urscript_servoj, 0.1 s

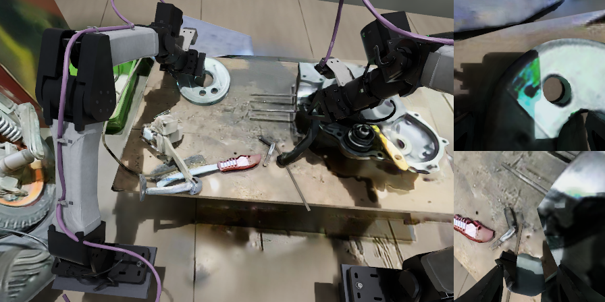R joints 15 97 71 -44 -27 -11, 341 -140 134, 17 52 -83, 54 -76 -36, 40. L joints -9 137 104 -24 3 0, 575 208 27, 52 -14 -84, -19 -98 5, 83. Camera -31 10 618, 47 8 -88, 9 -99 -4
servoj([0.2545, 1.6899, 1.2314, -0.7695, -0.4783, -0.1940]) # right
rq_move(140) # right
servoj([-0.1594, 2.3993, 1.8228, -0.4230, 0.0569, 0.0041]) # left
rq_move(18) # left

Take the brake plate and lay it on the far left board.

servoj([0.2607, 1.7136, 1.2297, -0.7604, -0.4822, -0.1945]) # right
rq_move(142) # right
servoj([-0.1619, 2.4092, 1.7957, -0.4734, 0.0257, 0.0118]) # left
rq_move(17) # left
